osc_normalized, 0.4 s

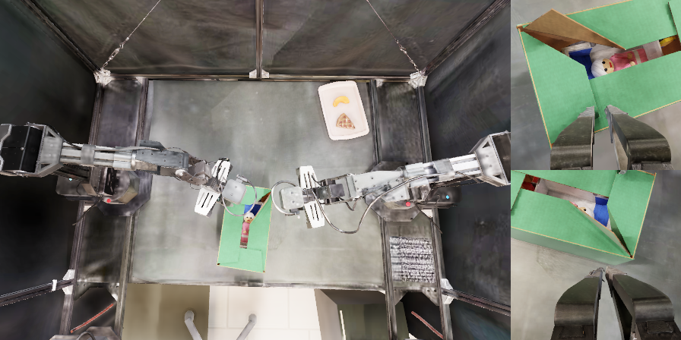R -63 -79 210, -9 57 -82, 98 19 3, 0. L -61 73 172, -30 -45 -84, -92 37 13, 10. Camera -144 -1 987, 21 1 -98, 2 -100 -1

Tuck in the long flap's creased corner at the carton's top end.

[0.000, 0.000, 0.000, 0.000, 0.000, 0.000, 1.00, -0.276, 0.085, 0.037, 0.081, -0.039, -0.147, 0.53]
